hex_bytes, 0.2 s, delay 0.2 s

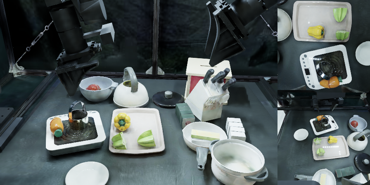R 172 218 596, -75 66 7, 8 -1 100, 73. L -174 313 635, 24 97 2, 6 0 -100, 74. Camera 474, 0 47 88, 100 0 0

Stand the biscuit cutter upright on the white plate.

8008008008008008000367F580080D800800800000
